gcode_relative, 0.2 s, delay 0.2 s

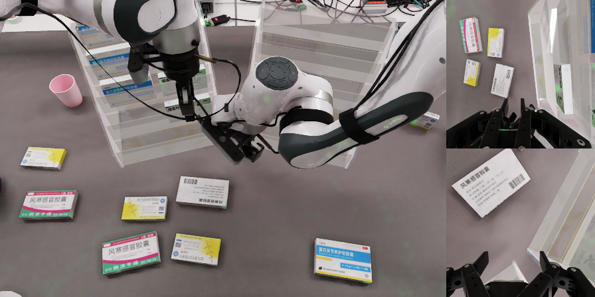R 427 5 68, 18 23 -95, 69 67 29, 88. L 423 100 220, -18 -2 -98, 97 13 -19, 26. Camera -23 2 799, 52 3 -86, 0 -100 -4

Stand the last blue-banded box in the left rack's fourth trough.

T1 G91 G1 X-21.0 Y-18.1 Z0.8 A-1.7 B1.9 C-5.6 S88.6
T2 G91 G1 X-21.6 Y-8.3 Z1.9 A-1.9 B7.1 C-1.6 S25.8
